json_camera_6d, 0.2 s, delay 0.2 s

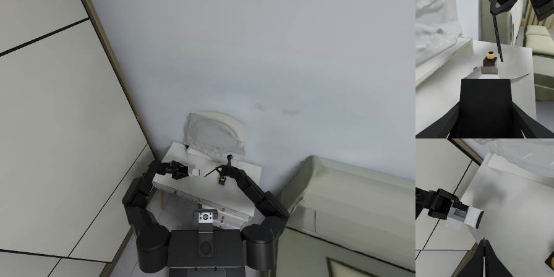R 62 203 1115, -74 -6 67, 66 18 73, 1. L -158 230 1182, 98 13 16, 0 77 -64, 50. Camera 1206, -1 -63 -78
{"right": {"position": [0.062, 0.203, 1.115], "rotation": [0.161, -0.983, 0.092, 0.657, 0.176, 0.733], "gripper": 0.001}, "left": {"position": [-0.158, 0.230, 1.182], "rotation": [0.204, -0.623, -0.755, 0.004, 0.772, -0.635], "gripper": 0.050}}

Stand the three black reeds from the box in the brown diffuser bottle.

{"right": {"position": [0.086, 0.193, 1.103], "rotation": [-0.081, -0.996, -0.022, 0.773, -0.076, 0.630], "gripper": 0.000}, "left": {"position": [-0.163, 0.229, 1.184], "rotation": [0.215, -0.623, -0.752, 0.012, 0.772, -0.636], "gripper": 0.047}}
